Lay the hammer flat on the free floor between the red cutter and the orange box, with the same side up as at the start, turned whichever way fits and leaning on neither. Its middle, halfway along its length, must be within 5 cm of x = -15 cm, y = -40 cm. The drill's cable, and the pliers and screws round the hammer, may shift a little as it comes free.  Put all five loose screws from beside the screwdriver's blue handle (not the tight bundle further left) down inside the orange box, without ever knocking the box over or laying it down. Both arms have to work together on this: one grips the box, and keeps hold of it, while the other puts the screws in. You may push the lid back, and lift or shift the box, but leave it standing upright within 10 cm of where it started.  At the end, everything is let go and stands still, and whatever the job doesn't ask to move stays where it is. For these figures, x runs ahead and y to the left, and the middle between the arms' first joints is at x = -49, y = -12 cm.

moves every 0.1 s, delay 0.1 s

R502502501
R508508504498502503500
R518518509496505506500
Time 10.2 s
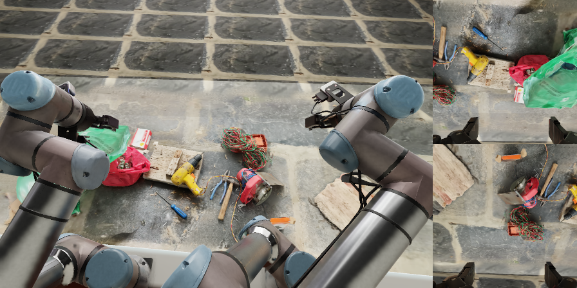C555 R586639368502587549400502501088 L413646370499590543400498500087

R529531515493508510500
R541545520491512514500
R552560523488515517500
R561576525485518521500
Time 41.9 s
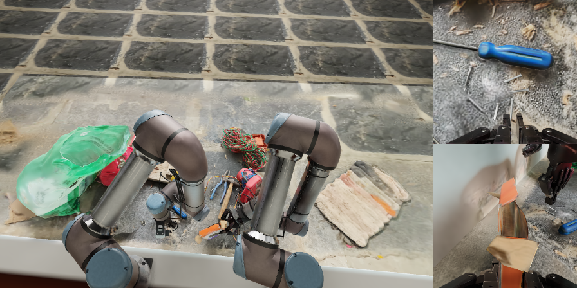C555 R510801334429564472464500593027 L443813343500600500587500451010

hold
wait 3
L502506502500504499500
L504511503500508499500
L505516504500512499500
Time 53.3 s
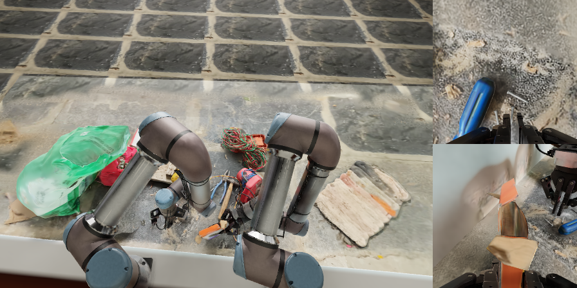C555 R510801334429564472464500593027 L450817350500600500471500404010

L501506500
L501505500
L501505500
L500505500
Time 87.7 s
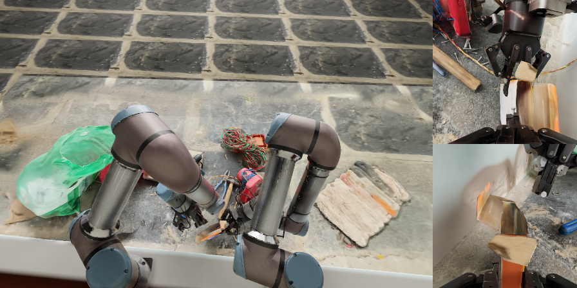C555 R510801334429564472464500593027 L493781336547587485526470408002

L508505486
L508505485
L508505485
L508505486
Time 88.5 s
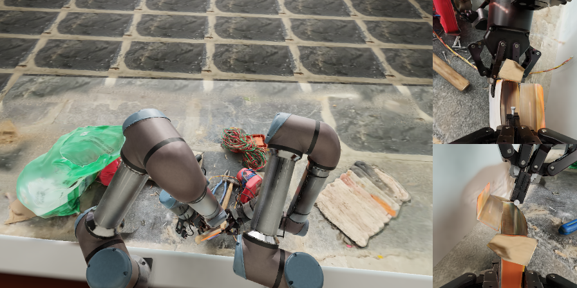C555 R510801334429564472464500593027 L497784330547587485526470408002

L501500499500500500512
L501500500500499500512
L501500500501499500508
hold
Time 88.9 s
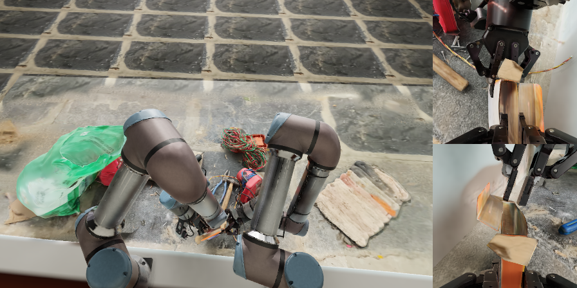C555 R510801334429564472464500593027 L497784330547587485526470408014

hold
hold
hold
hold
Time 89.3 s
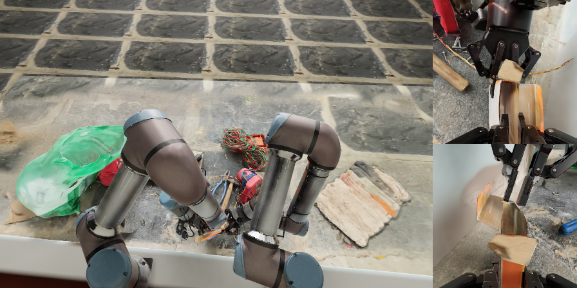C555 R510801334429564472464500593027 L497784330547587486527471408014

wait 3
L498500504
L496500507
L495499510
L494499511
L494500511
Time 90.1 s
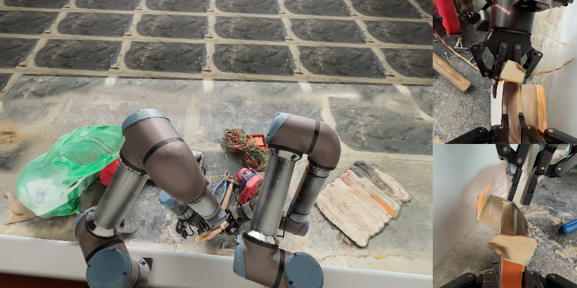C555 R510801334429564472464500593027 L496783332548587486527471408014

L494500510
L495500509
L495500508
L496500508
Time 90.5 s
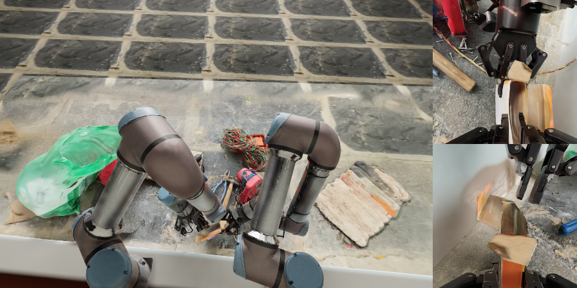C555 R510801334429564472464500593027 L495783334548587486527471408014

L496500507
L496500506
L495497508
L493493510
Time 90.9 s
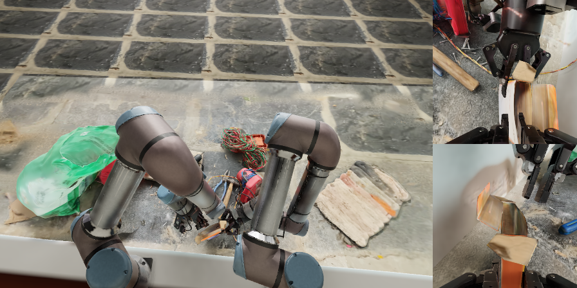C555 R510801334429564472464500593027 L494783336548587486527471408014

L493493510
L495494508
L497495505
L498497503
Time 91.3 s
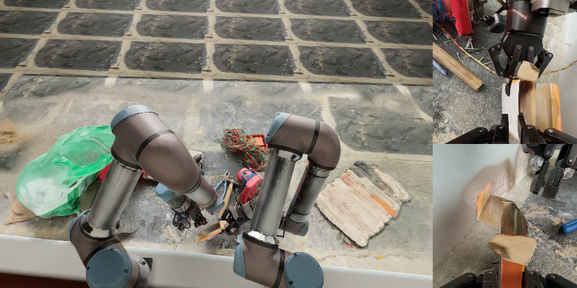C555 R510801334429564472464500593027 L492781338547587486527471408014

L499499501
L500499501
hold
hold
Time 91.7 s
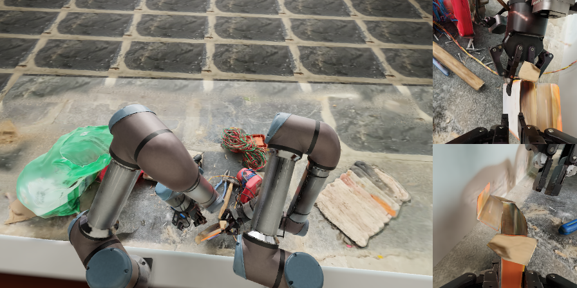C555 R510801334429564472464500593027 L492781339547587486527471408014

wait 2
L490510504500497503500
L462532516500488512500
L422561528500476524500
L379585534501465535500
L393573527501469531500
L373575520501466535500
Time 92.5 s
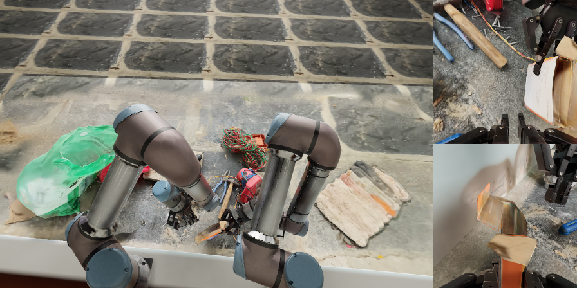C555 R510801334429564472464500593027 L473795345531595494550478416014

L405552511501476525500
L398550504501475526500
L412539500501480522500
L434528498501485517500
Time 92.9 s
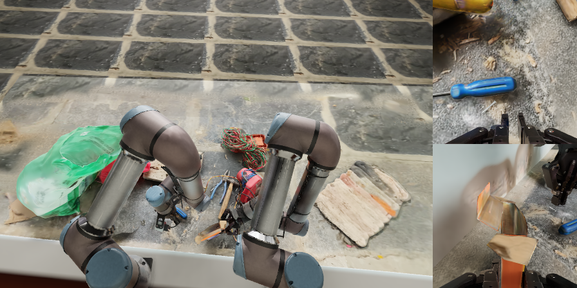C555 R510801334429564472464500593027 L449809348510600499571492430014

L456518497501490511500
L475510498500494507500
L487505498500497503500
L493503498
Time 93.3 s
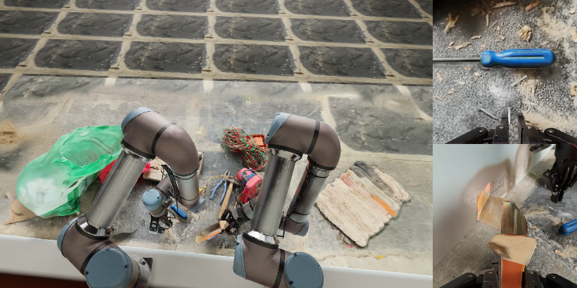C555 R510801334429564472464500593027 L439813347501600500576499436014

L496502499
L498501499
hold
hold
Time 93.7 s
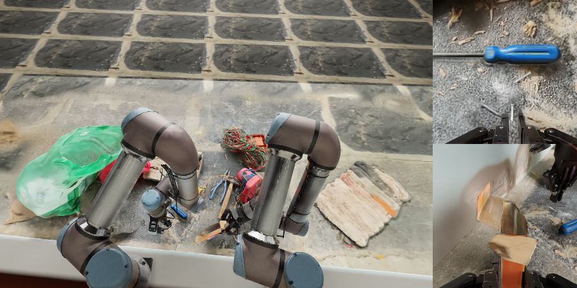C555 R510801334429564472464500593027 L438813347500600500577500436014

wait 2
L501506500
L501512500
L501517500
L501520500
L501520500
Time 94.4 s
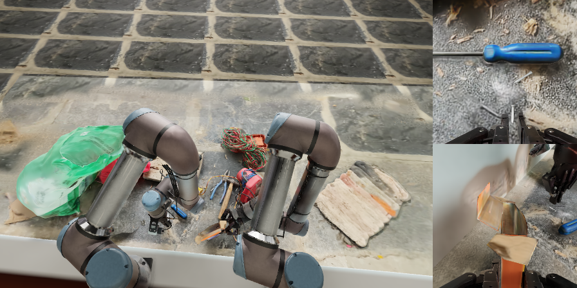C555 R510801334429564472464500593027 L438816347500600500577500436014

L501518500
L501514500
L501510500
L501507499
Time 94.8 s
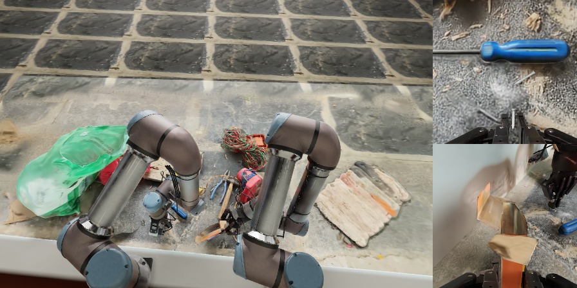C555 R510801334429564472464500593027 L438820347500600500577500436014

L501506499
L501504500
L501503500
L501501500500500500486
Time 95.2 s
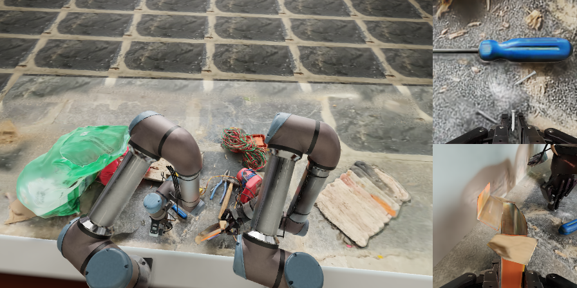C555 R510801334429564472464500593027 L438821347500600500577500436014

L501501500500500500486
L501500500500500500486
hold
L500500500500500500492
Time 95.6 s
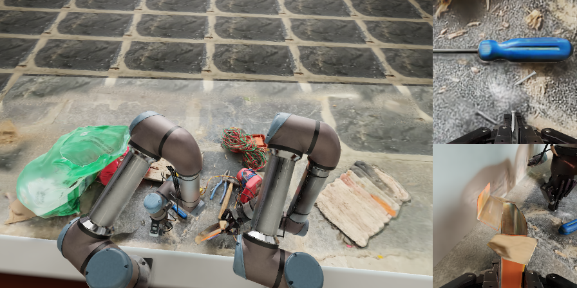C555 R510801334429564472464500593027 L438821347500600500577500436002

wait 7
L500494500
L500488500
L500484500
L501479501
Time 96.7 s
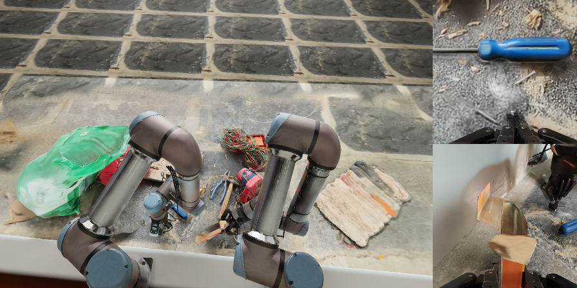C555 R510801334429564472464500593027 L438820347500600500577500436002

L500477501
L500477500
L500482500
L501488500
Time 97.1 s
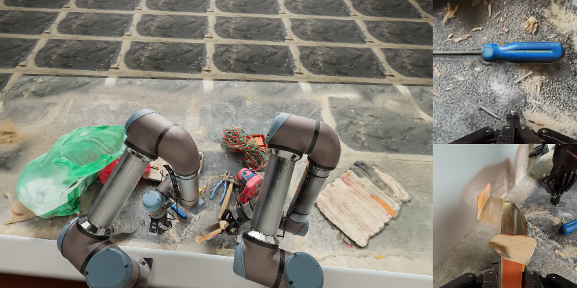C555 R510801334429564472464500593027 L438815347500600500577500436002

L501493501
L501496501
L501497501
L501498501
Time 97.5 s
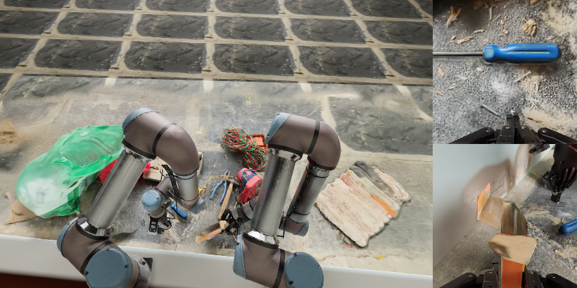C555 R510801334429564472464500593027 L438814347500600500577500436002

hold
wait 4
L513495500500503497498
L546482501500511488498
L590460498499522476498
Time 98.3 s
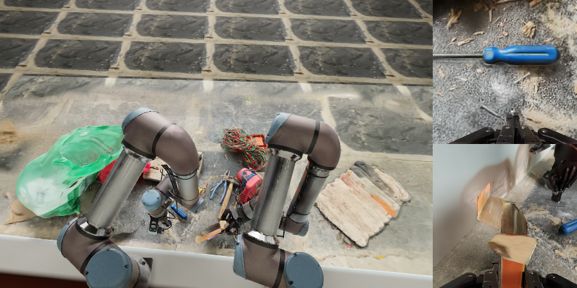C555 R510801334429564472464500593027 L440812347502600500576499435002

L631435490499533465498
L614442489499529469498
L624426478499534465498
L589444480499525474498
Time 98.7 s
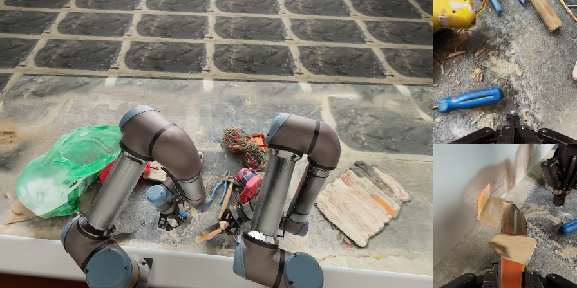C555 R510801334429564472464500593027 L467799346526596496556481419002

L589436473499527473498
L573443473500524477498
L553457478500518483498
L534471485500512489498
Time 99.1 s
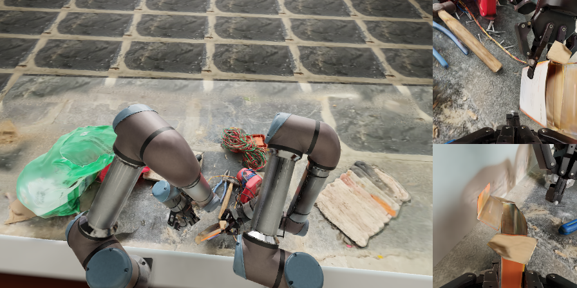C555 R510801334429564472464500593027 L487785341545589489533472410002

L518484491500506494498
L509492496500503497498
L504497498
L502499499
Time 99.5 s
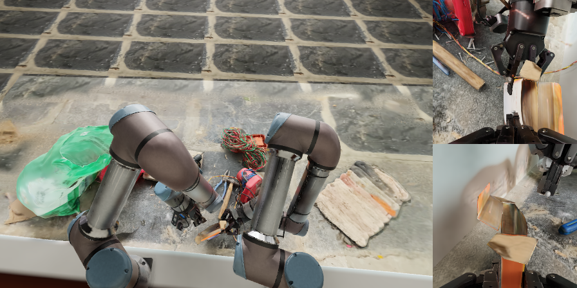C555 R510801334429564472464500593027 L492781339548586486527470408002

hold
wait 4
L502502495
L505504490
L505504489
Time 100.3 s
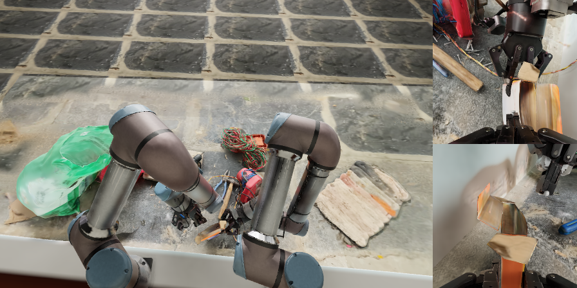C555 R510801334429564472464500593027 L492781338549586486526470408002

L507505486
L508505484
L507504486
L508504485
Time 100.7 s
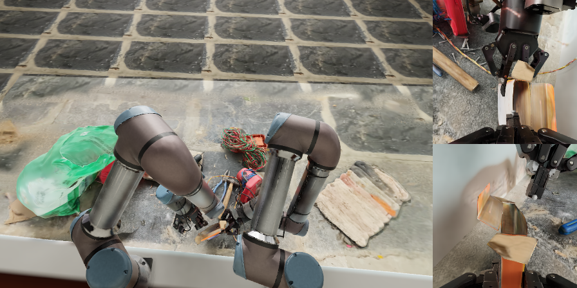C555 R510801334429564472464500593027 L494783334549586486526470408002

L508504485
L508504486
L506503490
L504502493
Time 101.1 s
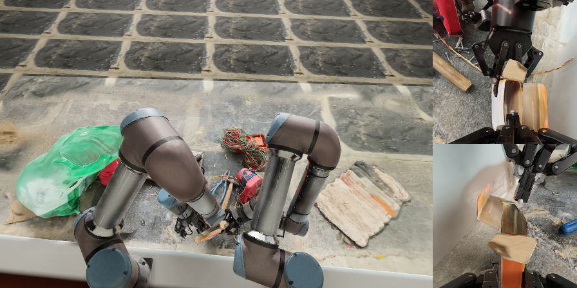C555 R510801334429564472464500593027 L496784331549586486526470408002

L502501497500500500514
L501501498500500500510
L501500500500500500510
L500500500500500500510
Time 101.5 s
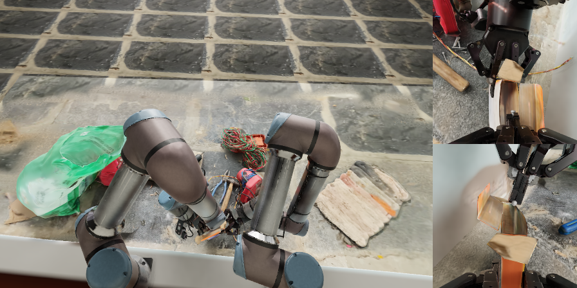C555 R510801334429564472464500593027 L497784330549586486526470408006

L500500500500500500505
hold
hold
hold
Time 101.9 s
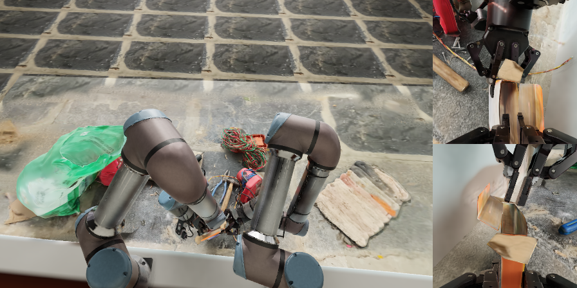C555 R510801334429564472464500593027 L497784330549586486526470408012

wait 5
L498500504
L497499507
L495499510
L495499511
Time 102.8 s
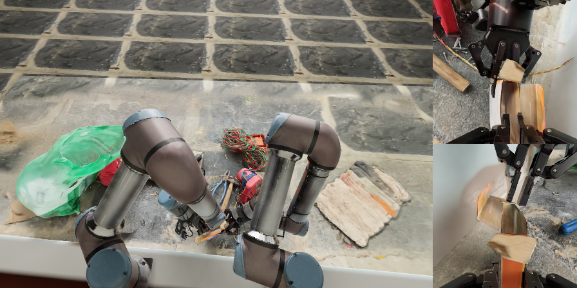C555 R510801334429564472464500593027 L496784331549586486526471408011

L494499511
L495500510
L495500509
L496500508
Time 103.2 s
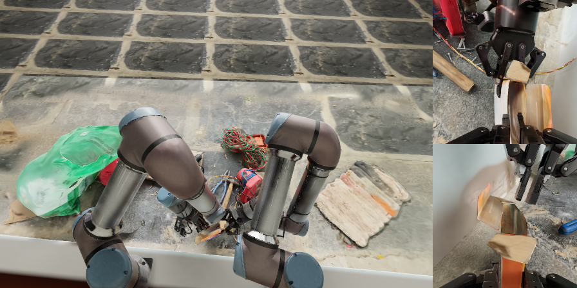C555 R510801334429564472464500593027 L495783334549586486526471408011

L496500508
L496500507
L497500506
L495496508
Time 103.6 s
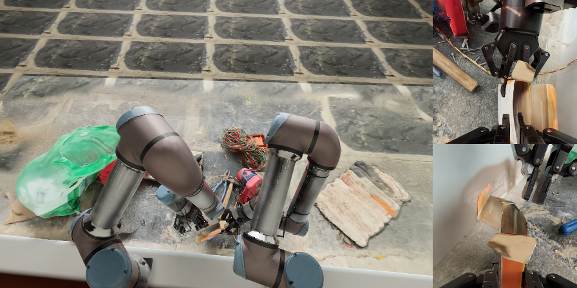C555 R510801334429564472464500593027 L494783336549586486526471408011

L493493510
L493492510
L495493508
L497495505
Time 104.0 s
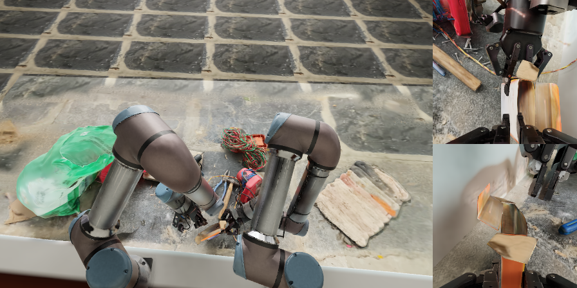C555 R510801334429564472464500593027 L492782338548586486526470408011

L499497503
L500498501
hold
hold
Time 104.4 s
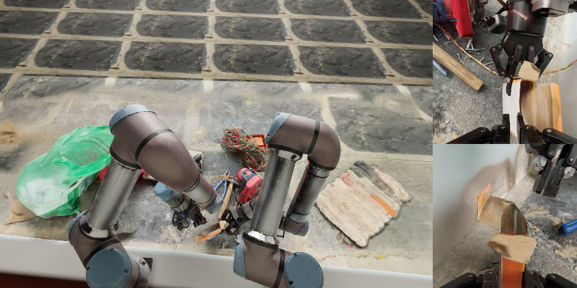C555 R510801334429564472464500593027 L492781338549586486526470408011

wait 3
L497503503501501501500
L489512509504503503500
L477524517508506507500
L462539526513511512500
L446550533516516517500
L432559537518520522500
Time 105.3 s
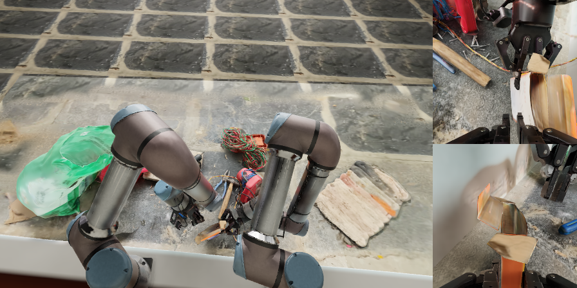C555 R510801334429564472464500593027 L486787343542590490522479405011

L420563537517524525500
L413563534516527527500
L410560529513528528500
L414553523509527526500
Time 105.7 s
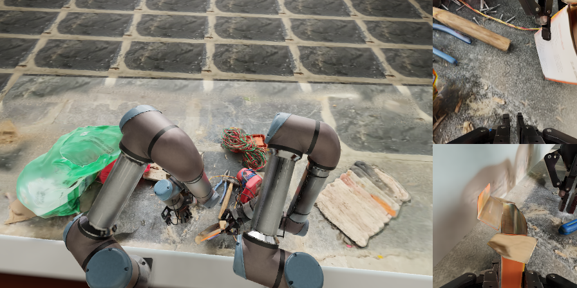C555 R510801334429564472464500593027 L468802352521598497505496400011

L425543517506524523500
L442532511503519518500
L461521506502512512500
L476512503501507507500
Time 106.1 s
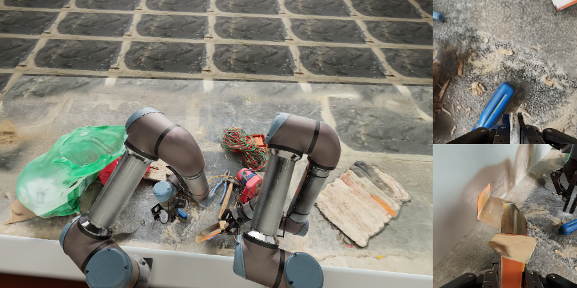C555 R510801334429564472464500593027 L451811356503600500486500401011

L487507501500504504500
L493504500
L496502499
L497502499
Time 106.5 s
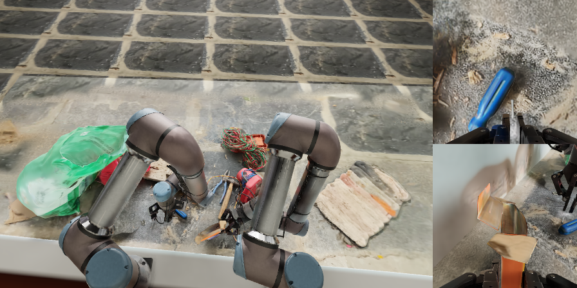C555 R510801334429564472464500593027 L448813356500600500483500401011

L498501499
hold
hold
hold
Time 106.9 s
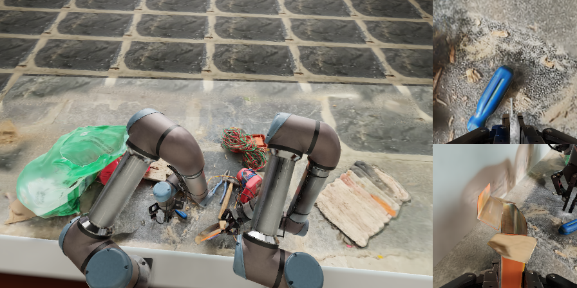C555 R510801334429564472464500593027 L448813356500600499483499402011

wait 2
L500506500
L500512500
L501517500
L501520500
L501520500
L501518500
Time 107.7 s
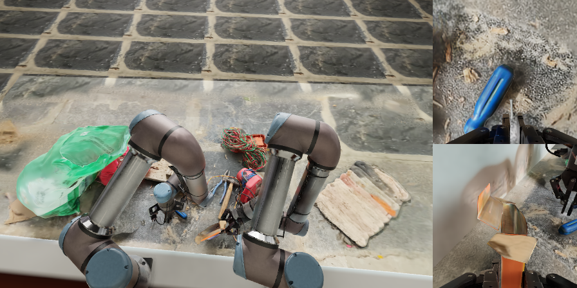C555 R510801334429564472464500593027 L447817356500600499483499402011

L501514500
L501511500
L500508500
L500506500
